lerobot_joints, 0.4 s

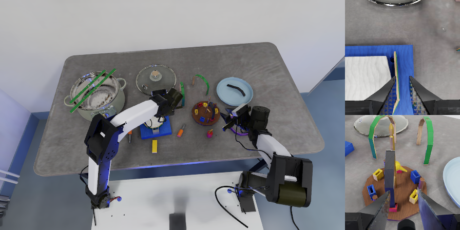R joints -12 70 24 13 -40 -23, 329 -259 110, 75 49 -45, 55 -84 0, 32. L joints -45 117 91 -42 -23 -46, 379 22 76, 49 5 -87, 11 -99 1, 15. Camera -118 -3 891, 50 -2 -87, -7 -100 -2
{"right_j1.pos": -12.5, "right_j2.pos": 69.6, "right_j3.pos": 24.2, "right_j4.pos": 13.1, "right_j5.pos": -39.8, "right_j6.pos": -22.8, "right_grip.pos": 36, "left_j1.pos": -45.2, "left_j2.pos": 117.0, "left_j3.pos": 90.9, "left_j4.pos": -42.4, "left_j5.pos": -23.2, "left_j6.pos": -46.0, "left_grip.pos": 17}

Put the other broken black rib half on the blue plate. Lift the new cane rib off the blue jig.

{"right_j1.pos": -7.8, "right_j2.pos": 65.2, "right_j3.pos": 22.2, "right_j4.pos": 12.3, "right_j5.pos": -34.1, "right_j6.pos": -19.0, "right_grip.pos": 37, "left_j1.pos": -45.0, "left_j2.pos": 117.0, "left_j3.pos": 90.9, "left_j4.pos": -42.2, "left_j5.pos": -24.0, "left_j6.pos": -45.7, "left_grip.pos": 16}
